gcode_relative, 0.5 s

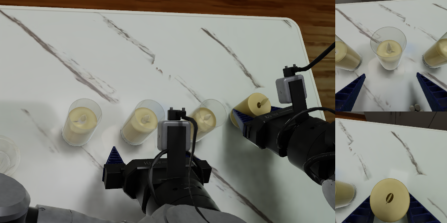R 391 -227 40, 68 19 -71, 26 -97 -1, 48. L 313 -10 51, 71 0 -70, 0 -100 0, 103. Camera 151 199 716, 31 -34 -89, -11 -94 32

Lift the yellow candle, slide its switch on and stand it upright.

T1 G91 G1 X-0.2 Y0.2 Z-10.1 A0.0 B0.0 C0.0 S3.5
T2 G91 G1 X0.6 Y-0.4 Z0.4 A0.0 B-0.1 C-0.1 S103.1
